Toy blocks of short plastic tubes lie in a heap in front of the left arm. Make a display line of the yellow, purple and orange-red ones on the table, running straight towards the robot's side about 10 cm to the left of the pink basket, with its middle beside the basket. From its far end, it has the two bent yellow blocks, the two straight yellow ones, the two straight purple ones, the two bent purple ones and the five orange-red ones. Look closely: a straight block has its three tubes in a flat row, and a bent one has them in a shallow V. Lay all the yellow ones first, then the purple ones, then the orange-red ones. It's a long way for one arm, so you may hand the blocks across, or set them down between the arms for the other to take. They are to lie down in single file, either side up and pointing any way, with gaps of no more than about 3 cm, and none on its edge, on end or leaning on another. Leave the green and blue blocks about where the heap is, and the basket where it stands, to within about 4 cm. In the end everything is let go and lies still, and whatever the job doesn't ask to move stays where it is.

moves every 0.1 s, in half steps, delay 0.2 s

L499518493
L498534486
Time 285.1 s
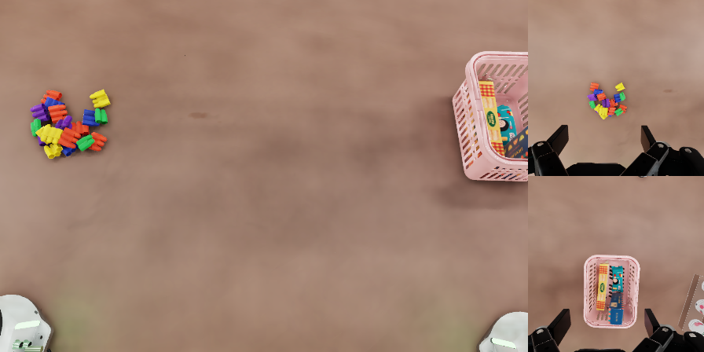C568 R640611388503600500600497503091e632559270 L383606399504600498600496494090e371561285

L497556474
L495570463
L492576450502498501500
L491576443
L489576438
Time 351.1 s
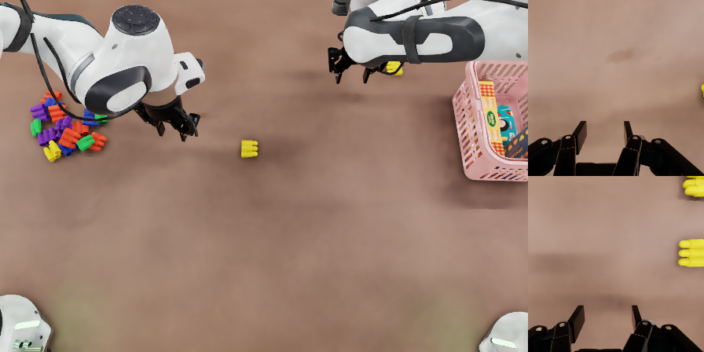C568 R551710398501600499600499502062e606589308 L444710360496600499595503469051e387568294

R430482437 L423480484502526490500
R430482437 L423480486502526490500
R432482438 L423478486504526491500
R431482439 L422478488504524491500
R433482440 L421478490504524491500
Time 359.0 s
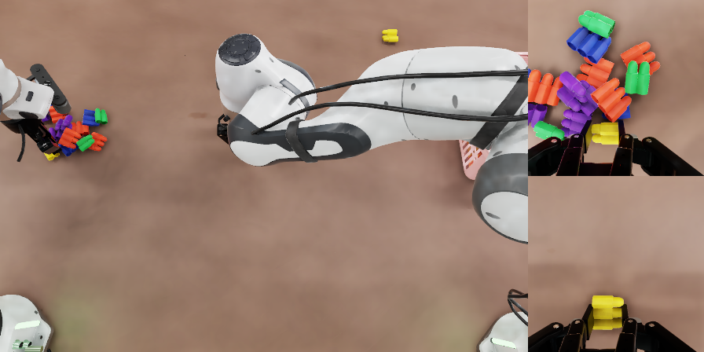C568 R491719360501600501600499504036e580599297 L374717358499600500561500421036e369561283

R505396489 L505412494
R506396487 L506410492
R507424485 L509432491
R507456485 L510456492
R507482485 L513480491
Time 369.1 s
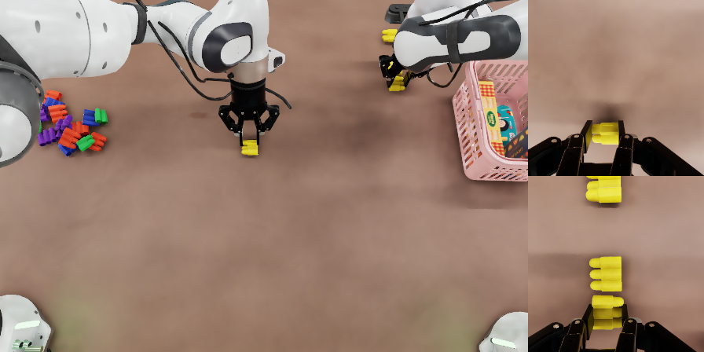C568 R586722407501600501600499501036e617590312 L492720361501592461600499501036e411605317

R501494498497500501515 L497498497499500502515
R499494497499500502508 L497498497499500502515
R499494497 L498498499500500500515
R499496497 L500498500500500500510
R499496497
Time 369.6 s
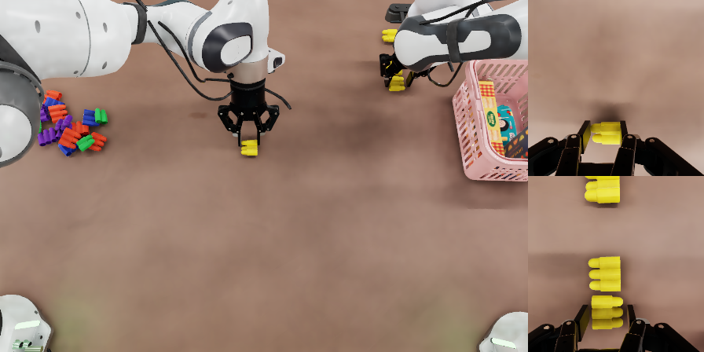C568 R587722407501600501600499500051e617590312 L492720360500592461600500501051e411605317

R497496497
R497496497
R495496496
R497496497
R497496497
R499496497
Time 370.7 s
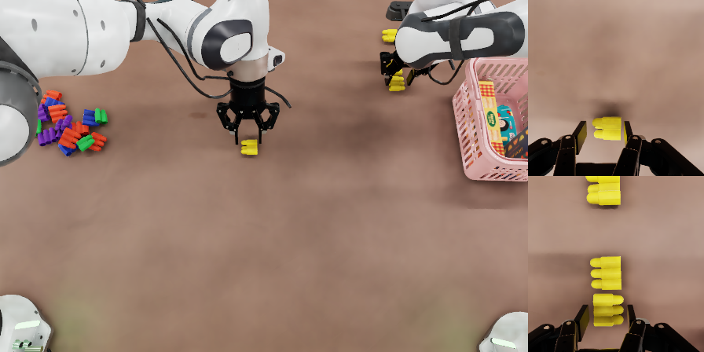C568 R586717407501600500600499500051e617587310 L490715362499592461600501501051e408602316

R457446474499500502511 L423462533504498495500
R442468464499500502510 L409482520504500495500
R434484456 L406492512505500494500
R432496453 L406498507506500492500
R432502453 L409498506508500493500
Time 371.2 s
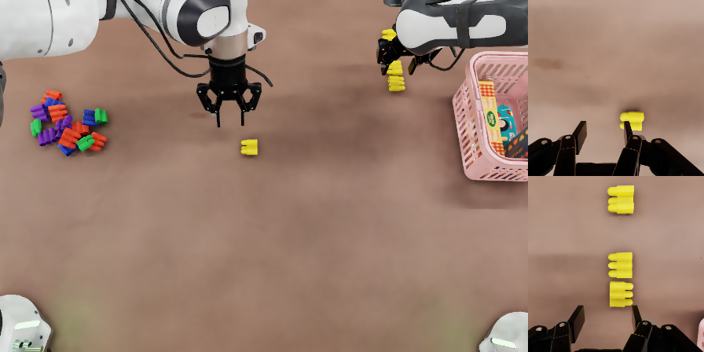C568 R579708404500600500600500502062e616583306 L478708367500593463600501503051e402594315

R432502455 L409496506509498491500
R433502458 L411494507509498491500
R435502459 L412492505510498489500
R435502459 L413492506510498489500
R437502460 L415492507510496487500
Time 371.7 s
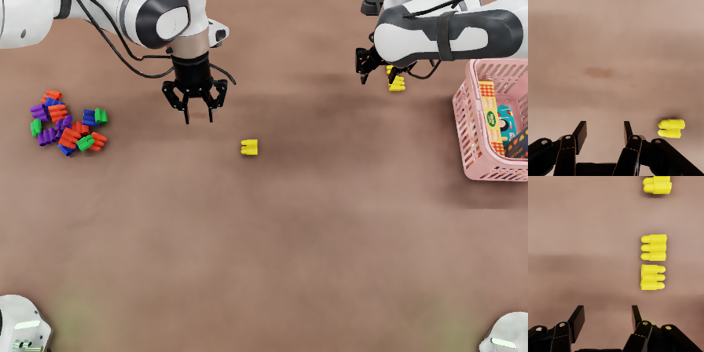C568 R565708396500600499600500503062e612582304 L457709370501595468600500505051e392584311

R436502462 L417490508510496487500
R436500462 L420490507510494487500
R436502462 L421488508510494487500
R436502462 L421488508511494485500
R437502464 L422488510511494485500
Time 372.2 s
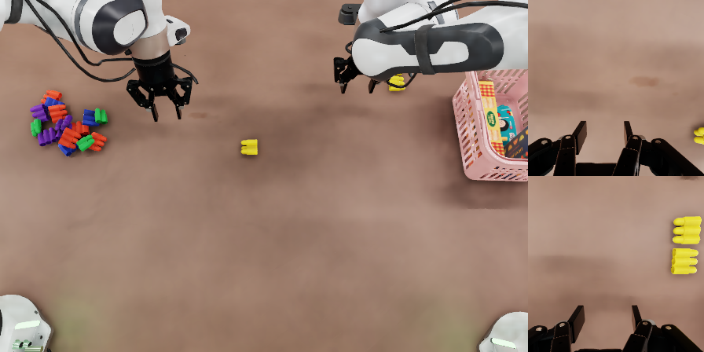C568 R552708389500600499600500502062e607582302 L439708371503596474600498507051e385576306

R437502464 L422488512511494485500
R436502466 L422488512511494485500
R436502468 L423486515513494486500
R437502471 L423486515513492486500
R435502474 L423486515513492486500
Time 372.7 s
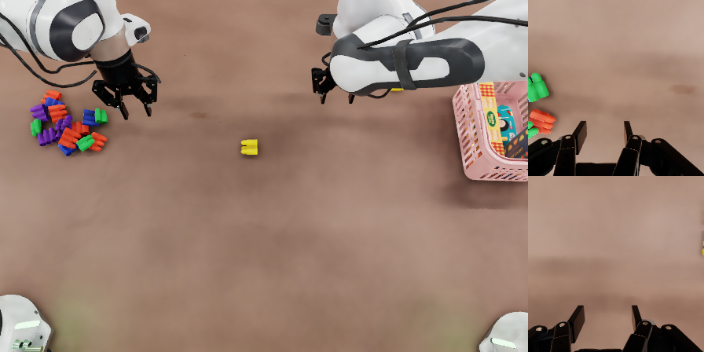C568 R541708382499600498600501502062e603582300 L423708373507598479599495509051e379571301

R434502476 L422486517513494486500
R431504477 L421486518515494487500
R431506477 L422486521515494487500
R430510479 L422486521515494487500
R430514481 L422484521515494487500
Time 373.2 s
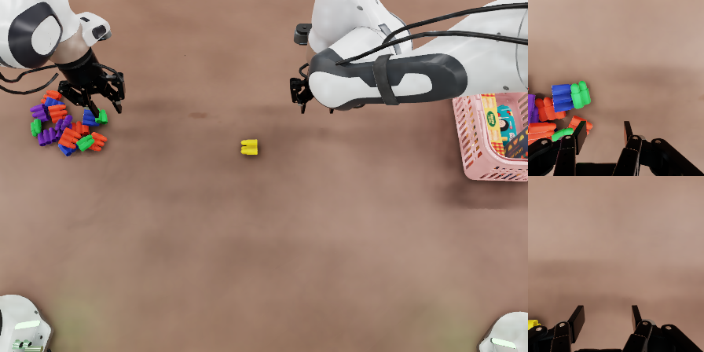C568 R529706375499600499600501502062e599582298 L406708374511598485599491513051e373567296

R427518482 L419484522515494487500
R426520483 L418484524514494489500
R424520483 L418484524516494490500
R424520483 L418484526516494490500
R424520483 L418484526516496490500
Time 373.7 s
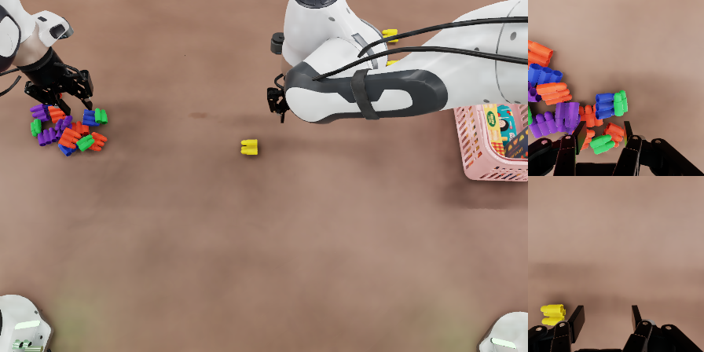C568 R516705368499600499600501502062e594583296 L389707376514599491598487515051e369565292

R424520483 L418486526515496492500
R423520484 L417486527513496491500
R427522486 L421486527513496491500
R443522494 L444488527512496492500
R451524497 L452488526512496492500
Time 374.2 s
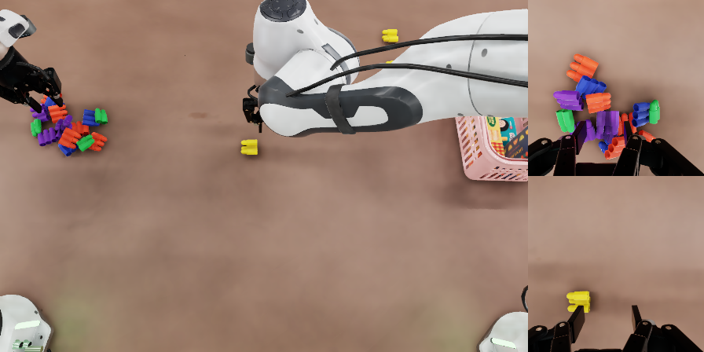C568 R504705362499600498600501502062e589587295 L372707377517598497597484517051e365564290

R458524500 L461490526510498493500
R461524499 L464492525510498493500
R462524500 L466492526510498493500
R470522504 L477492527510498493500
R476524504 L481496526510498493500
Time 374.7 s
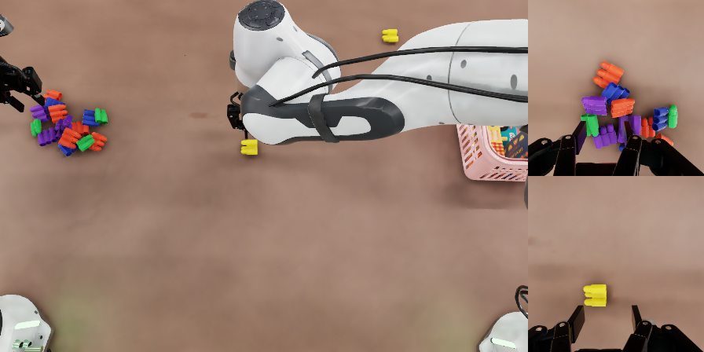C568 R498706359499600498600501502062e586589295 L363707378518598499597483518051e362564290

R480526506 L485500528510498493500
R480528506 L485502528509498495500
R478530505 L483506527509498495500
R476530504 L481510526507498494500
R476530504 L481512526507500494500
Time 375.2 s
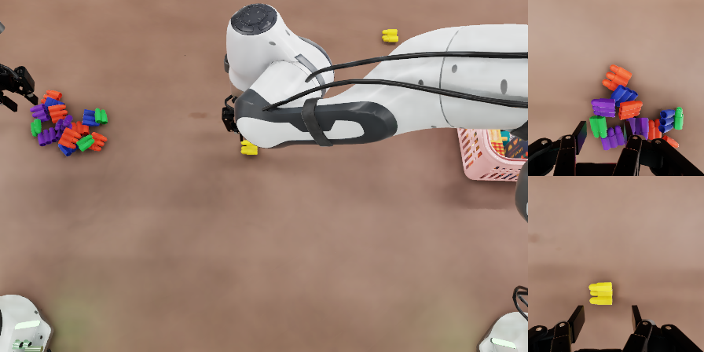C568 R496707358499600498600501502062e584591295 L360707378518598500597482518051e362564290

R480526506 L487512527507500494500
R483524508503502497500 L491510529507498494500
R487520509505502498500 L495508529507498494500
R487518509505502498500 L497508530507498494500
R489518510505502498500 L497506530507498494500
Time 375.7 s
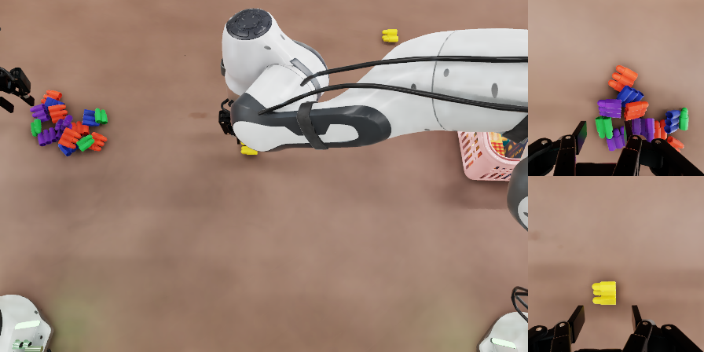C568 R494709358499600498600501502062e583593295 L358707378518598500597482518051e361564290

R489518510505502498500 L497506530507498494500
R488518508 L497506525505500494500
R490514507 L497506521
R493508506 L499502517
R497502507 L499500513
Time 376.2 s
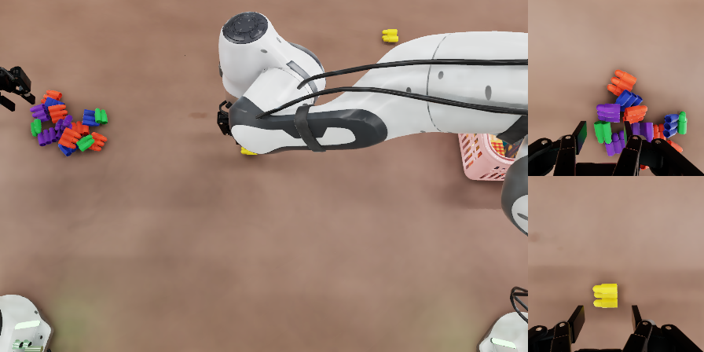C568 R493711358500600499600500501062e582594295 L358708380520598503596479518051e360565291

R501498507 L501498507
R503496503
L503498497
L504498495
R502498496 L503498495
